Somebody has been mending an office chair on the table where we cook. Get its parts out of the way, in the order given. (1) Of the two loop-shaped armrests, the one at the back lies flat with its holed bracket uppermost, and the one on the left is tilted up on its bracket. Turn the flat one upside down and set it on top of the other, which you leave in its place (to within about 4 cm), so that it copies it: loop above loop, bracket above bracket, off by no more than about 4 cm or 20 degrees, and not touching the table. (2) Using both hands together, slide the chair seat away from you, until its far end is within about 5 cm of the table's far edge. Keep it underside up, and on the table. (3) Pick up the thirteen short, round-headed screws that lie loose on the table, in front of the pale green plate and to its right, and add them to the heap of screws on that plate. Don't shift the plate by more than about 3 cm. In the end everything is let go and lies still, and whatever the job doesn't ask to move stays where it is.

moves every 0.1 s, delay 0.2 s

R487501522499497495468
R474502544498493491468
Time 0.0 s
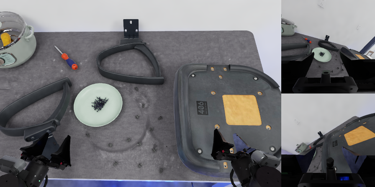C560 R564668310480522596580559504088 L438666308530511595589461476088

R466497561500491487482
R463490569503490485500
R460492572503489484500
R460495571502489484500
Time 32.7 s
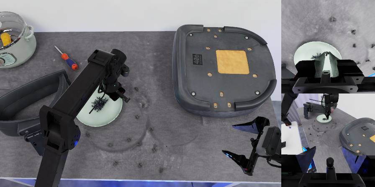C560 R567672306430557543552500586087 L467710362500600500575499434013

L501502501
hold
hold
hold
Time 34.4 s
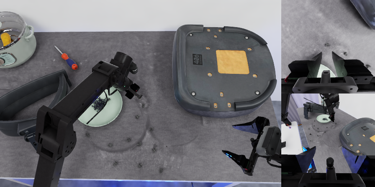C560 R567672306430557543552500586087 L493708374531589535575500434034

L502497503
L501498502
L501497502
L501497502
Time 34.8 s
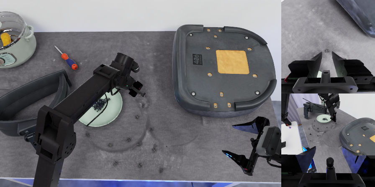C560 R567672306430557543552500586087 L493708375532587537575500434034

L501498502
L500499502
hold
hold
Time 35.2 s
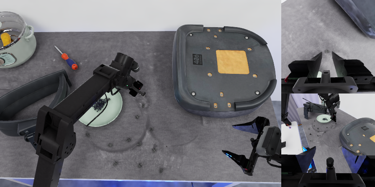C560 R567672306430557543552500586087 L494707376533587538576500435034

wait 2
L504513503
L507527507
L505527505
L502520500
L501509500
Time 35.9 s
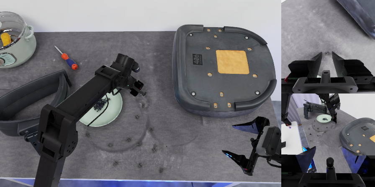C560 R567672306430557543552500586087 L495713377533586538576499435034

L500508499
L500508498499500501466
L500507498499500501466
L500506499499500501481
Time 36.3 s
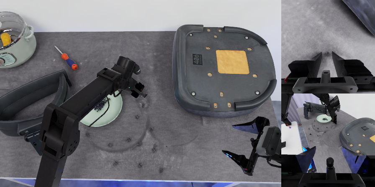C560 R567672306430557543552500586087 L495714378534586539576500435011

L500506498
L493489494498500502500
L487471489497500503500
L463473482491499511498
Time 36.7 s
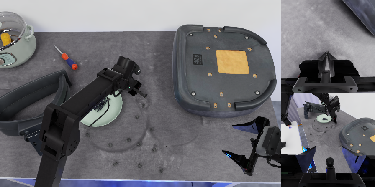C560 R567672306430557543552500586087 L494713376533587537576499435003

L444482481488499518498
L431504476485498521498
L431514473485499520498
L454513481491501512498
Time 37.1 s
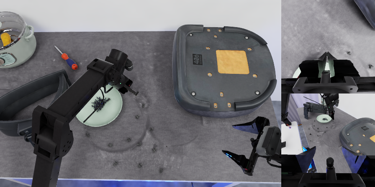C560 R567672306430557543552500586087 L478707371517595527577504437003

L469515486495501507498
L488506494
L498496500
L500495501
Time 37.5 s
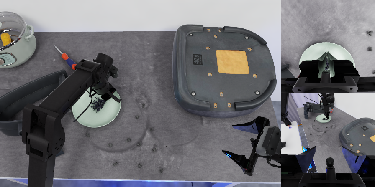C560 R567672306430557543552500586087 L464713366507598518577506437003

L500496500
L500496499
L501497499
L500497499
hold
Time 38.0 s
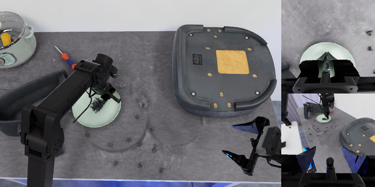C560 R567672306430557543552500586087 L465712366507598520577507436003

hold
hold
hold
hold
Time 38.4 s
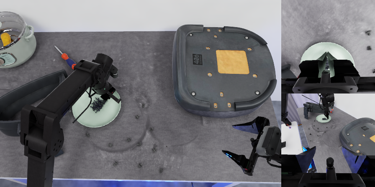C560 R567672306430557543552500586087 L465711366507598520576507436003

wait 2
L500500500500500500532
L500500500500500500532
L511489492498500501522
L522478484497500501500
L540484472493499502500
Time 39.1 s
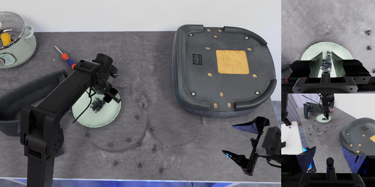C560 R567672306430557543552500586087 L465710365507598519576507436033

L552496462490499503500
L555507457487498504500
L554511456486497504500
L538507467490497503500
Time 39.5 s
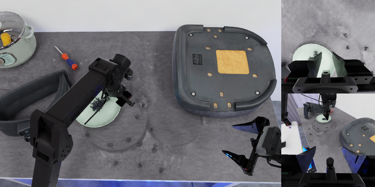C560 R567672306430557543552500586087 L484705353504599510575504433034

L523505478493497502500
L508504491496497502500
L502505496497498501500
L499504498
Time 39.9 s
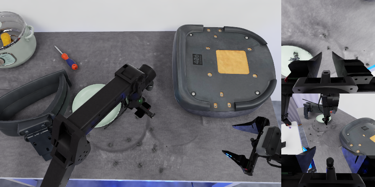C560 R567672306430557543552500586087 L495706344501600501575500434034

L500504499
L500504499
L500504499
L500503500
L500502500
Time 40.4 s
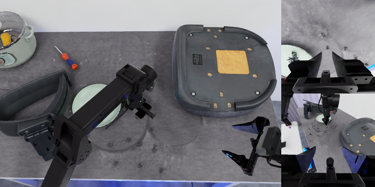C560 R567672306430557543552500586087 L495707344501600500576500435034

hold
hold
hold
L501514500
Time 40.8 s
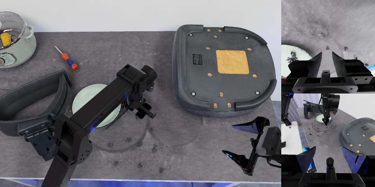C560 R567672306430557543552500586087 L495707344500600500576500435034

L501529500
L502525501
L503513503
L503505502
L502504501
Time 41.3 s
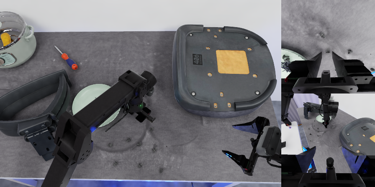C560 R567672306430557543552500586087 L495715343500600499576500435034

L501503500501500500466
L501503500500500500466
L501501500500500500481
L501499500501500500488
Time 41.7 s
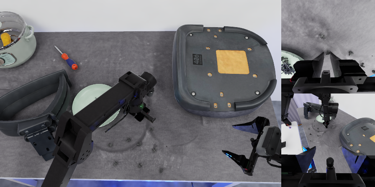C560 R567672306430557543552500586087 L495717343500600499576500436013

L500480500500500500488
L500460499500500500488
L479465507500490501490
L458483513499480501490
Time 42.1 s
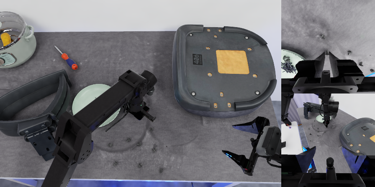C560 R567672306430557543552500586087 L496709344501600501577500436013

L442495521499472501490
L439496525500470500490
L447504524501476500490
L453513521502482500490
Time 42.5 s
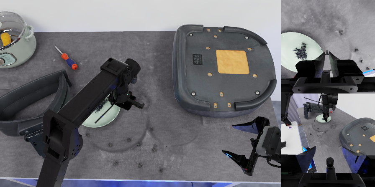C560 R567672306430557543552500586087 L474706352500600498594499466013

L470515514502490500490
L484511510502497500490
L496504506
L499501502
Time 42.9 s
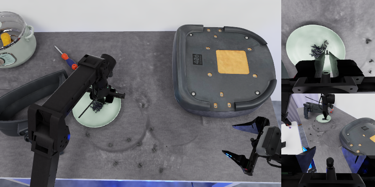C560 R567672306430557543552500586087 L463711357500600499598499479013

hold
hold
hold
hold
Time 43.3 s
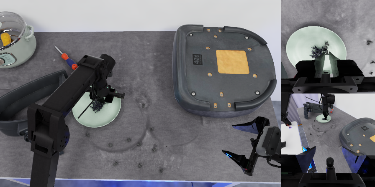C560 R567672306430557543552500586087 L463712357501600499598499479013

L500499501501501500521
L500499501501500500521
L495487490502497500516
L490474478502494501500
L482480461506484500500
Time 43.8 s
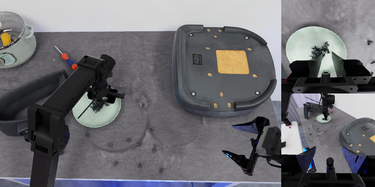C560 R567672306430557543552500586087 L462711356500600499598500478033

L475495447509476500500
L473503444511471500500
L474502449513470500500
L481500465511477499500
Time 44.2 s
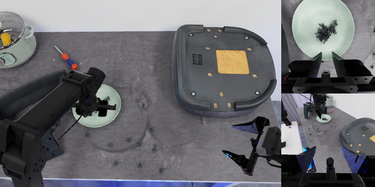C560 R567672306430557543552500586087 L453707335498600507600502502033

L488499479508484499500
L495499493505491499500
L498499499502496500500
L500499502
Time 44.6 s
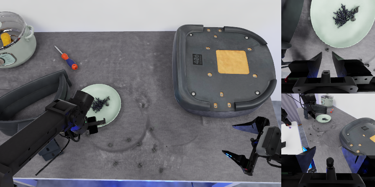C560 R567672306430557543552500586087 L447707324496599515597500524033

hold
L499499502
L499499502
hold
hold
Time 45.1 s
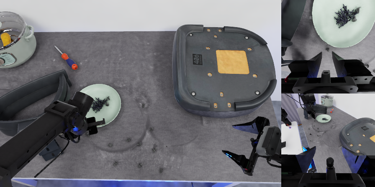C560 R567672306430557543552500586087 L447707324496599516597500524033

hold
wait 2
L499514502
L499529504
L499526502
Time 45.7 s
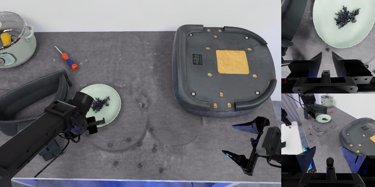C560 R567672306430557543552500586087 L447710325496599516597500525033

L499514502
L500506502
L499505500
L499504499500500500466
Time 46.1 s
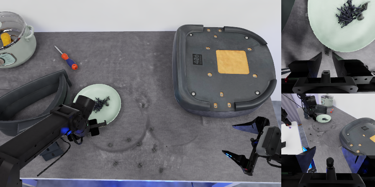C560 R567672306430557543552500586087 L447715325496598517597500525033

L499503499500500500466
L499502499499500500481
L499501498499500500488
L499480497499501500488
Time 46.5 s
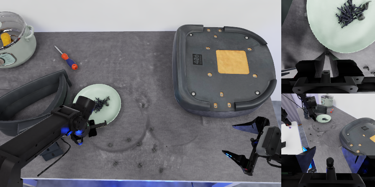C560 R567672306430557543552500586087 L447716326496598517597500525013

L500458496499502500488
L503464506497517501490
L504484513494531502490
L505500517491540503490
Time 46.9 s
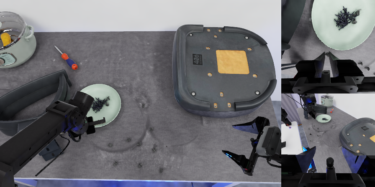C560 R567672306430557543552500586087 L448705328497599517599501514013

L506500519491544502490
L507500520492545502490
L506500520492545501490
L507507522492540501490
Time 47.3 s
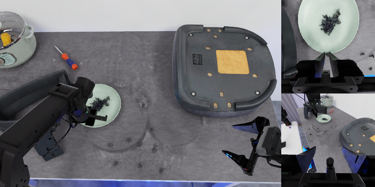C560 R567672306430557543552500586087 L449705336499600509595504469013

L508515524493534501490
L507518518495520500490
L506516512497509499490
L504508506499503498490
